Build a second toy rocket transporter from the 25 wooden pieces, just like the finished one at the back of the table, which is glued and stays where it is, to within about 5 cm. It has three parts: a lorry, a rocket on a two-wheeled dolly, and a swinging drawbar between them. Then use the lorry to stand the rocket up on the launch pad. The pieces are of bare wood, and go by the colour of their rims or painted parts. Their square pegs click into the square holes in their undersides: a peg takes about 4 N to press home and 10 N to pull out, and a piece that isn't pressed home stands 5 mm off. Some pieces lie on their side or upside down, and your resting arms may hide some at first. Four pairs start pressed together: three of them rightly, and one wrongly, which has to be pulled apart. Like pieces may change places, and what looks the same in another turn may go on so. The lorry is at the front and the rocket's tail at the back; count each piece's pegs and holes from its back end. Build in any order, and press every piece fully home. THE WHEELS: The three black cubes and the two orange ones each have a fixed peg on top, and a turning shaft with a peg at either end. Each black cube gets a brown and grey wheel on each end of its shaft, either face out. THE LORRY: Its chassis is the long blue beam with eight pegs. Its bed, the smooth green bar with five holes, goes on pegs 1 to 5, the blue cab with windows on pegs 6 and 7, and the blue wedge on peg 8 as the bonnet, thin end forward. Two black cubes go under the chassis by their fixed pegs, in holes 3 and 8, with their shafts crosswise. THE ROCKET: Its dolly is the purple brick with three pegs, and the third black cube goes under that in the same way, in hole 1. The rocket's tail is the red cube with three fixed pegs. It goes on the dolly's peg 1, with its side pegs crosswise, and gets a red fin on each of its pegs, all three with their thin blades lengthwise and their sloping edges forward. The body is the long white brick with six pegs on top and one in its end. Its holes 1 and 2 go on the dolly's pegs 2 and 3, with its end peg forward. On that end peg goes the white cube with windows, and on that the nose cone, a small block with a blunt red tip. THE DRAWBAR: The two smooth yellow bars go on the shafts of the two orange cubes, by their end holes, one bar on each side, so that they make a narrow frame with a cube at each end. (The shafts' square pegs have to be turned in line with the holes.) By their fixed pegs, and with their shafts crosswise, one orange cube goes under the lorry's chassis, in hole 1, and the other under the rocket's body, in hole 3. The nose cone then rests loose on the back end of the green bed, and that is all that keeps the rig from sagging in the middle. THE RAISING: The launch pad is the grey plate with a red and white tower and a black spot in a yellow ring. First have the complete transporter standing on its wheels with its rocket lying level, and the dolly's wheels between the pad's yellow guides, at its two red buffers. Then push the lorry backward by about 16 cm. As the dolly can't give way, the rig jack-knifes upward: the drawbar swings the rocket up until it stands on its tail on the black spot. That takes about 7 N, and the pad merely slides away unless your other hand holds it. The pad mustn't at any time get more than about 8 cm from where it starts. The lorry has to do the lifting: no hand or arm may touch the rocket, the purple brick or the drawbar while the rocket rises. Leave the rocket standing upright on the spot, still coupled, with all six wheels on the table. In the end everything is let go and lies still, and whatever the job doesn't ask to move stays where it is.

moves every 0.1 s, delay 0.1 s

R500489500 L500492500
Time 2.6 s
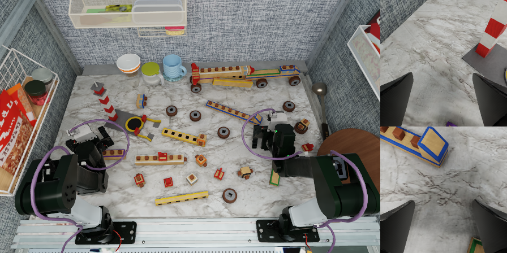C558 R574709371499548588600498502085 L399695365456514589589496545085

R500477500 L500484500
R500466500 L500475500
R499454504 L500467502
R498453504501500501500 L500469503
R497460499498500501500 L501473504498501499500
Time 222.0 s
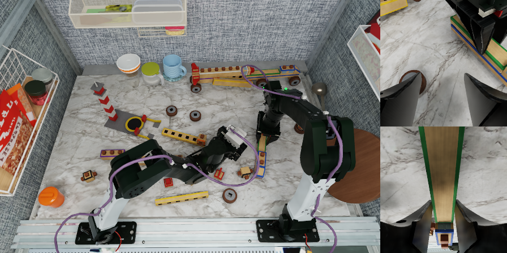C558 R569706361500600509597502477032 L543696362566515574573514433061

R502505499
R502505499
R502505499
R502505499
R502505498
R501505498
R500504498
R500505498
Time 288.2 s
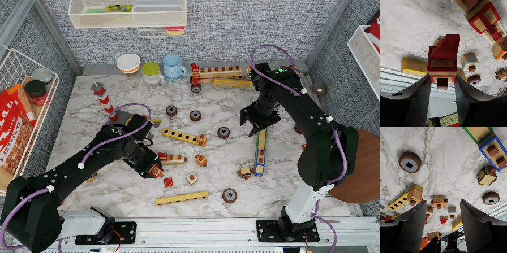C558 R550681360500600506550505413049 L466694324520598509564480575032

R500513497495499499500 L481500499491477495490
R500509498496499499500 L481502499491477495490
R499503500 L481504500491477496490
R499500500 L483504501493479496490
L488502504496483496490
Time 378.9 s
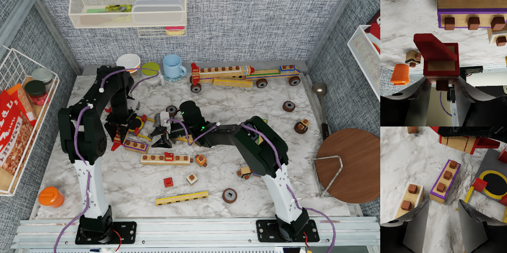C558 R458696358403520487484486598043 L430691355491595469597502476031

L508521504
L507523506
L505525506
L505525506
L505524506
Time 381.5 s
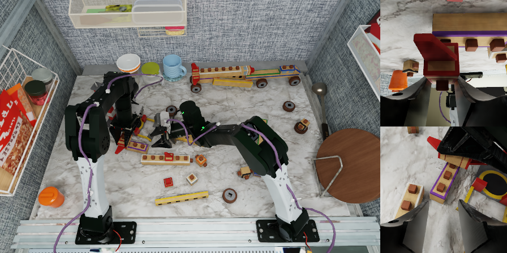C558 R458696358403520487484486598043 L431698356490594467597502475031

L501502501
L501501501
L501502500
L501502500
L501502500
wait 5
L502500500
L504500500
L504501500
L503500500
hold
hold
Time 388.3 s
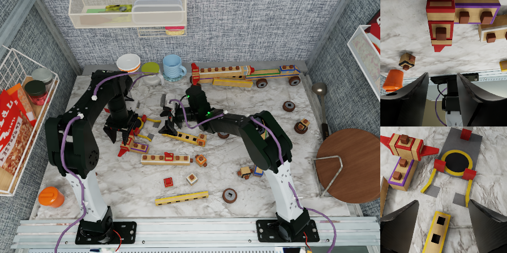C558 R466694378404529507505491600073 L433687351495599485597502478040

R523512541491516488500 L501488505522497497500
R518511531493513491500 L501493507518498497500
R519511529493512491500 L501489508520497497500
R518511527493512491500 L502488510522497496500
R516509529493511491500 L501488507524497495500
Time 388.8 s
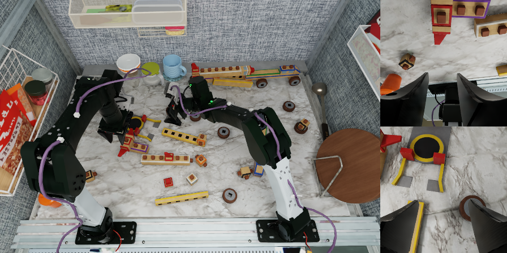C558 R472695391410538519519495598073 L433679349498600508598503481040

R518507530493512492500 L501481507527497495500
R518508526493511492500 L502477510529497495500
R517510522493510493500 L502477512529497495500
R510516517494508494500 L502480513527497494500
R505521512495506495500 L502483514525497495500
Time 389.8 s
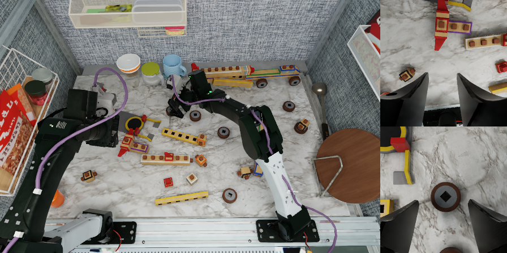C558 R476702403418550529533500594073 L433664342507582557599501486040

R501497502 L501500520509499498500
R501497503 L501506520507499499500
R501497503 L501510520505499499500
R501497503 L501510519505499499500
R501497503 L501504519506499499500
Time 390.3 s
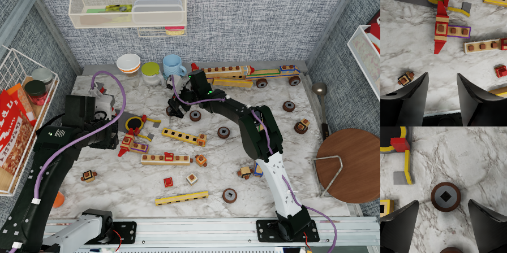C558 R476702403418550529533500594073 L433665342508579561599501487040

R501497503 L501501519506499499500
R501498502 L500499519505499499500
R501499502 L500500518505499500500
R502501501 L500501518504499500500
R502501501 L500501518504499500500
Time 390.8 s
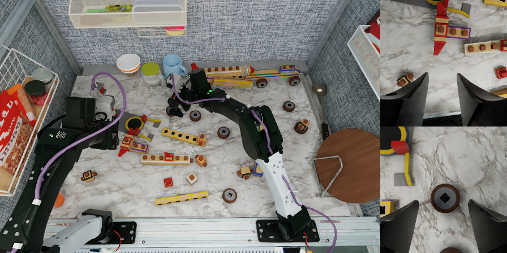C558 R476701404418549529534500594073 L433666343508578562599500487040

R502502501 L500501518504499500500
R502502501 L500501518504499500500
R502502501 L500501518504499500500
R502502501 L500501517504499500500
R501502501 L500501513503499500500
R501502501 L499499509
L499498506
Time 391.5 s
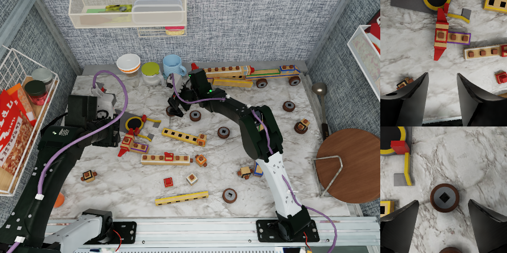C558 R476701404418549529534500594073 L434666346508577563599500487040

L499498505
R501502500 L499498505
L499499504
L499499504
L499499504
L499499504
L499499504
L499499503
L499500503
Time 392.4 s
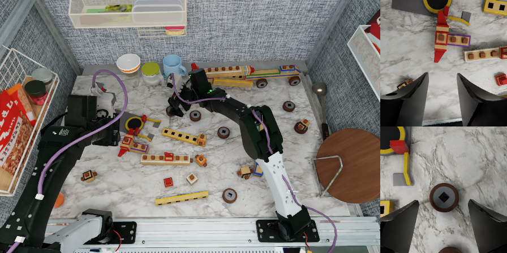C558 R477701404418549529534500594073 L434666347508576564599500487040

hold
hold
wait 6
R497508500
R495514502
R494516502500499500500
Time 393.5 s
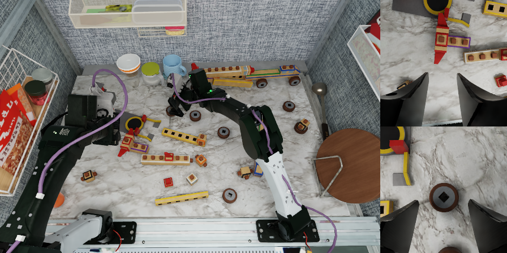C558 R477702404418550529534501594073 L434666347508576565599500487040

R492515503
R490506504503499501500
R489497506505499502500
R488493507506499503500
R488494508506499503500
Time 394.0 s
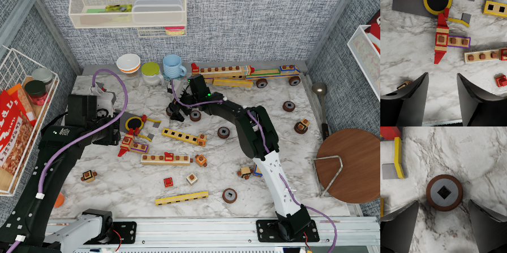C558 R477711404420553528535504594073 L434666347508576565599500487040

R488496507505498503500
R487499506505498503500
R489498503504498502500
R490498501503498502500
R491498500503498501500
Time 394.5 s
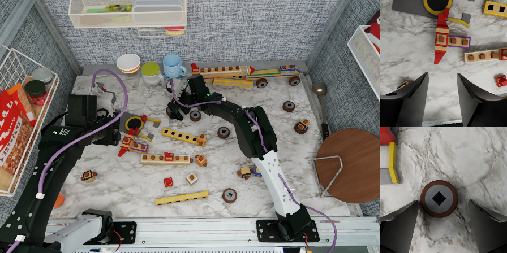C558 R476711406419551529535502594073 L434666347508576565599500487040

R491498499502498501500
R492498499502498501500
R492498498
R492498498
R492498498
R492498498
R492498498
R492498498
R492498498
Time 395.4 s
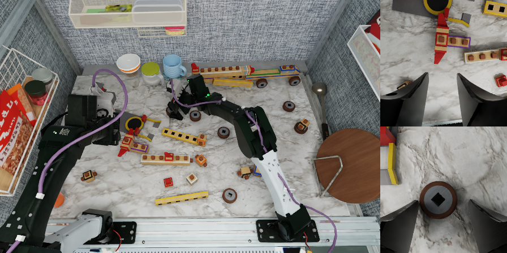C558 R476711406419551529535501594073 L434666347508576565599500487040

R493498498
R494498498
R496498499
R497498499
R497498499
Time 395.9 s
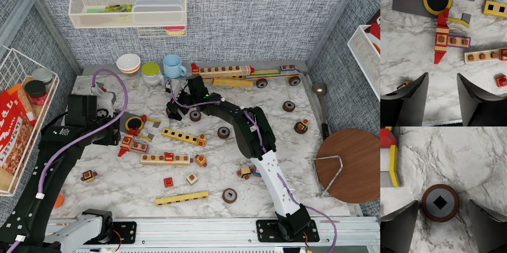C558 R474711406419551529534501594073 L434666347508576565599500487040

R498498499
R498498500
R499498500
R499498500
R499498500
R499498500
R499498500
R499498500
R499498500
R499498500
R499498500501500501460
R499498500501500501460
R499498500501500501460
R500499499500500500460
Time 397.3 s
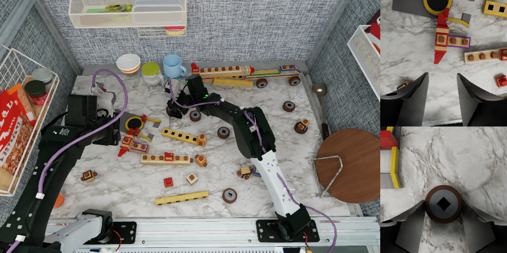C558 R474711406418550529534500594052 L434666347508576565599500487040

R500500499500500500460
R500500499500500500460
R502486498
R503471497
R516456486499504499490
R527441475500508499490
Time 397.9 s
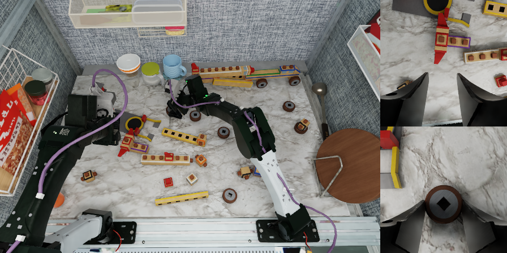C558 R474711406419551528534501594052 L434666347508576565599500487040

R536437468501510500490
R537435469503512501490
R535444475504512502490
R527465485503511502490
R529479483501511501490
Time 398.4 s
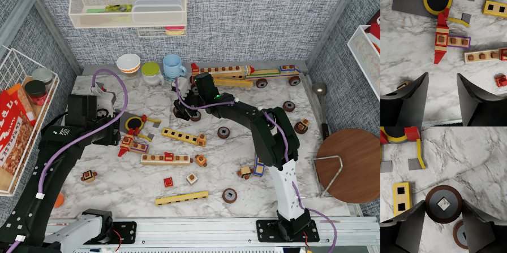C558 R484695393422553534541501591052 L434666347508576565599500487040

R533484480501512501490
R540484473501514501490
R531476482503512502490
R529471485506512503490
R531474485506513504490
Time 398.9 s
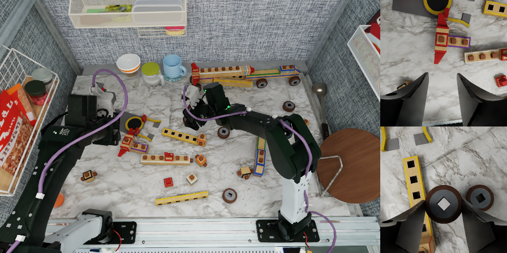C558 R495694383427555541550501587052 L434666347508576565599500487040

R540484475503514502490
R533486481502512502490
R531484484504512503490
R533486483504513503490
R541493475503515502490
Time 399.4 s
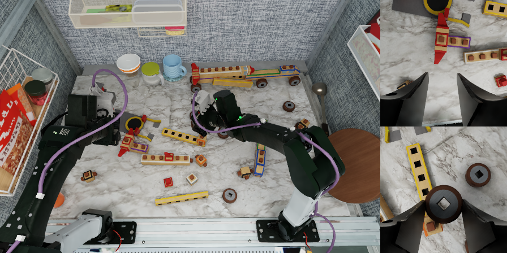C558 R504692374431554548557501582052 L434666347508576565599500487040

R534491482502513502490
R533492485504513503490
R534497485504513503490
R542507476502515502490
R534504483502513502490
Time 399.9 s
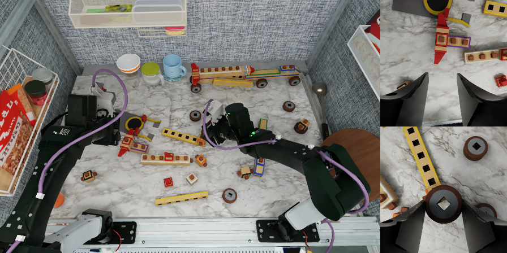C558 R514694364436554555565500576052 L434666347508576565599500487040

R532504486503513503490
R529506488504512503490
R532512484503512503490
R529513487503511503490
R523509493504510503490
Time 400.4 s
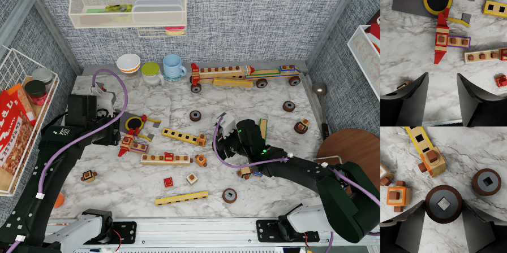C558 R524699355442554560572500569052 L434666347508576565599500487040

R519507497504509503490
R515503499503508503490
R512502502503507503490
R510502503504506503490
R510504503503506502490
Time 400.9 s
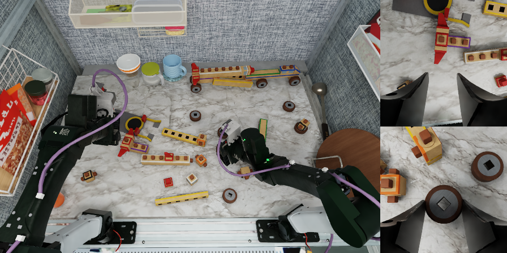C558 R527703352444553563575500566052 L434666347508576565599500487040

R510507502502505501490
R510509501501505501490
R510511501500505501490
R510512500500505501490
R510509501500505501490
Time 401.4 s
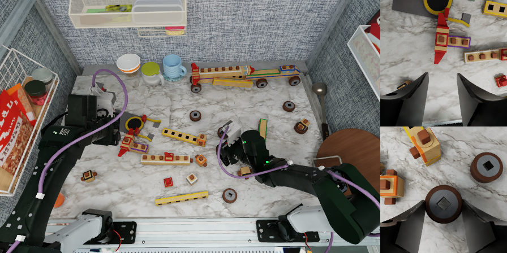C558 R527705353443551565575500566052 L434666347508576565599500488040

R510506501501505501490
R510503501501505501490
R510503500500505501490
R510504500500505500490
R510504499499505500490
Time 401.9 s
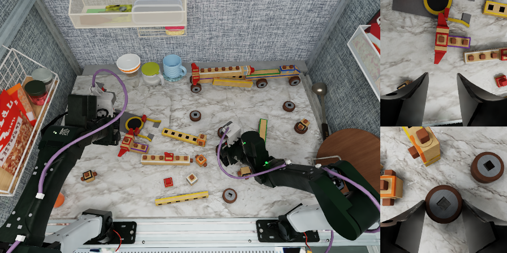C558 R527706353443550565575500566052 L434666347508576565599500488040

R510505499499505500490
R510505499499504500490
R510504499499504500490
R510504499499504500490
R510504499499505500490
R510505499499505500490
R510505499499505500490
R510508498500505501490
R511511498500505502490
R511513497500505502490
R510512498501505502490
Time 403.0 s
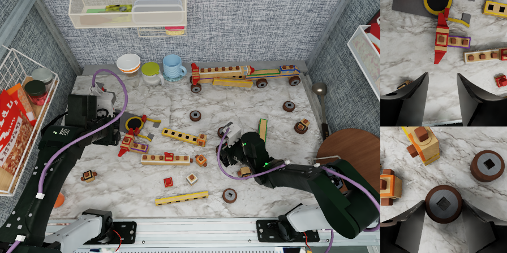C558 R528707353444550566576500565052 L434666347508576565599500488040

R509509500502505502490
R509506501502504502490
R509506501501504502490
R509506501501504502490
R509506501501505501490
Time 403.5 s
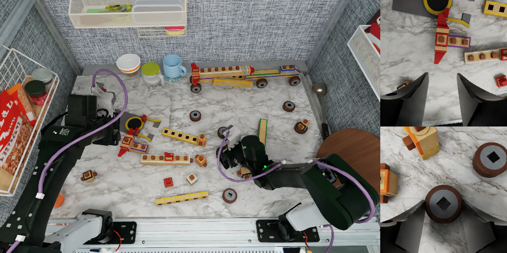C558 R528710352444549566576500565052 L434666347508576565599500488040

R509505499500504501490
R509503499500504501490
R509503498500504501490
R509503498500504501490
R510504498500504501490
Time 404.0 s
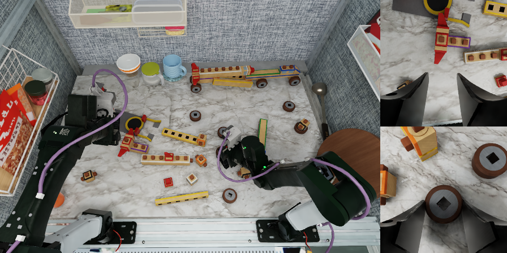C558 R528711353443548567576500565052 L434666347508576565599500488040

R510504498499504500490
R510504498499504500490
R510504498499504500490
R510504498499504500490
R510504498499504500490
R510504498499504500490
R510504498499504500490
R508503498499504500490
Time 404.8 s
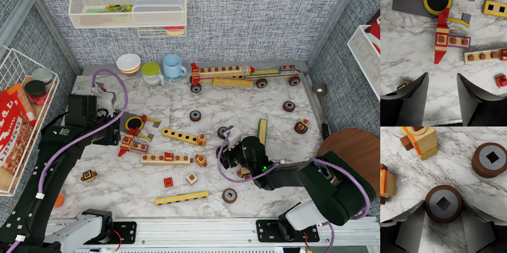C558 R528711353443548567577500564052 L434666347508576565599500488040

R507503498499503500490
R506503498
R505503498
R505503498
R505503498
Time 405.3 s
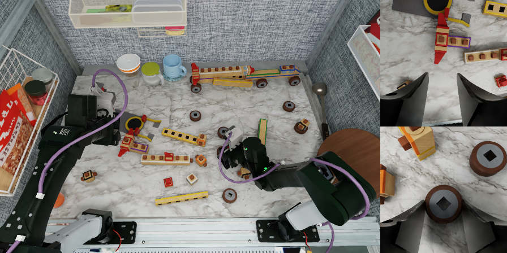C558 R529711353444547568578501563052 L434666347508576565599500488040

R505503498
R505503498
R505503498
R505503498
R504503498
R503503498
R502503498
R501503498
R501503498
R501503498
R501503498
R501503498
R501503498
R501503498
R501503498
R501503498
R501503498499500499519
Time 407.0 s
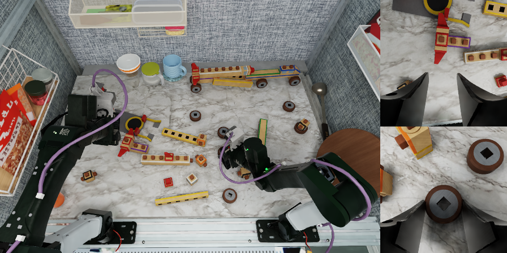C558 R530711353445547569579501562052 L434666347508576565599500488040

R500503498499500499519
R501503498499500499518
R500502499
R500502499
R500502499
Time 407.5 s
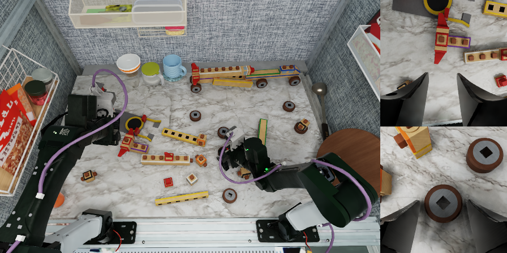C558 R530711353445547569579501562069 L434666347508576565599500488040

R500502499
R502492495
R504482492
R506476490
R505472491500498499500
R505481492498496495496
R503488492496495491500
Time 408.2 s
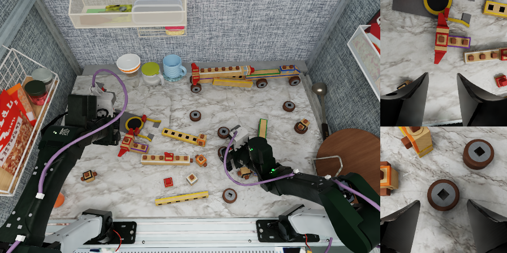C558 R533705349447549569580501561069 L434666347508576565599500488040

R501489495496493488500
R499488497496491486500
R499487497496490484500
R498488496496489483500
R498489494496487481500
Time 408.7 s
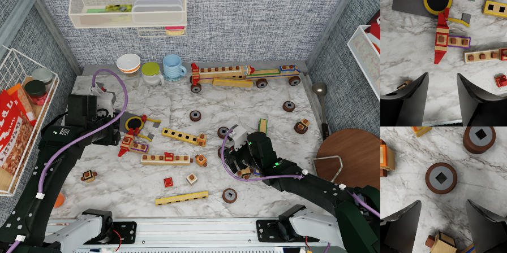C558 R537705346453564561576494564066 L434666347508576565599500488040

R499490493495485480500
R500491492494484479500
R501493491493483478500
R501495490492482477500
R502495489492482477500
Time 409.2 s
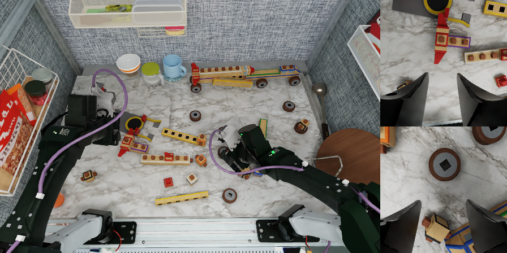C558 R539703342463579548564484575066 L434666347508576565599500488040

R502495490492481478500
R503494490492481478500
R503494490492480478500
R503493491492480479500
R502493490492479479500
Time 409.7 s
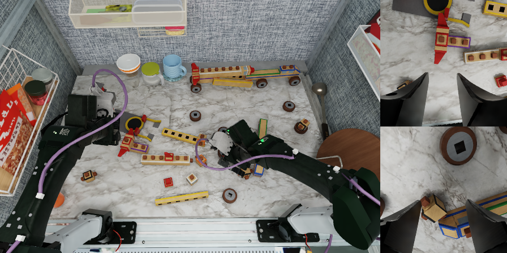C558 R542702337481593531540479589066 L434666347508576565599500488040

R503493491491479480500
R503494491491479480500
R503494491490479480500
R503494490490478480500
R503493490490478481500
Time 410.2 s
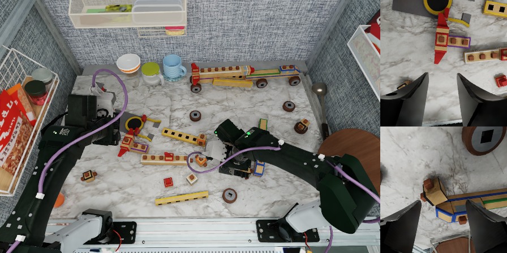C558 R544702333498598518518482597066 L434666347508576565599500488040

R503493491489478481500
R504493491489479482500
R503494492489479483500
R504496491489480483500
R502499494492485488500
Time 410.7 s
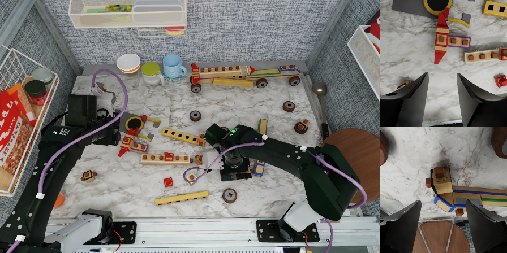C558 R547701330517598508493493600066 L434666347508576565599500488040

R499502497495490492500
R498503500497493497500
R496505501498495498500
R496507500498495499500
R496507500498496499500
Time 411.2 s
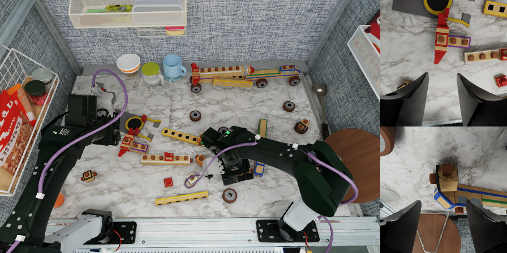C558 R548702329524597505484499599066 L434666347508576565599500488040

R496506500498496499500
R496505499498497499500
R496505499498497499500
R496504499498497499500
R496504499498497499500
R496504499498497499500
R496504499498497499500
R496504499498497500500
R496503499499497500500
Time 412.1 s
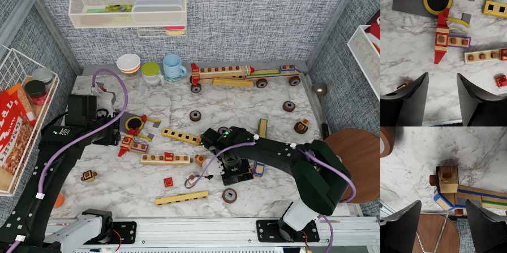C558 R548703329525597505483500599066 L434666347508576565599500488040

R496501500
R496501500
R497501500
R497501500
R497501500
R497501499
R497501499
R497500499
R498501500
R498501500
R498500500
R498500500
R498501500
R498500500
R499508500
R499515500
R500517500
R499517500
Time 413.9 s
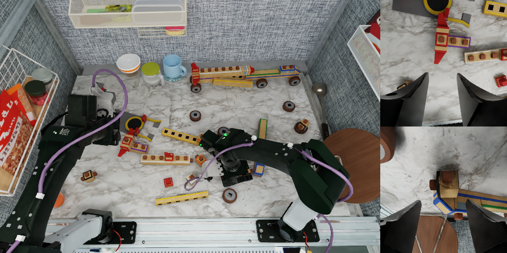C558 R548706328526597504482501598066 L434666347508576565599500488040

R498514502499499501500
R498513502
R498513502
R499512501
R499512501
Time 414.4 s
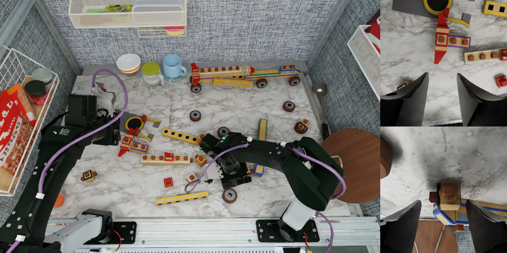C558 R548710328526596504481501598066 L434666347508576565599500488040

R499511501
R499509500
R499506501
R499504500
R499502500
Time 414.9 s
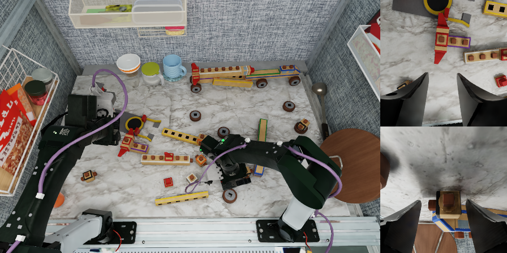C558 R548713329526597505480501598066 L434666347508576565599500488040

R499502500
R500502499
R500502499
R500502499
R500502499
R500502499
R500502499
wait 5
R500500500500501500460
R500500500500501500460
